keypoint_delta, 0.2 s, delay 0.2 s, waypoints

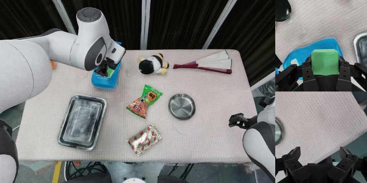R 406 678 100, -1 100 0, 82 1 -58, 85. L -128 712 387, 2 100 0, -45 1 -89, 45. Camera 849, 1 93 36, 100 -1 0

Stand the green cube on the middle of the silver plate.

R500500499503500500495500505 L531491476514499531476501461
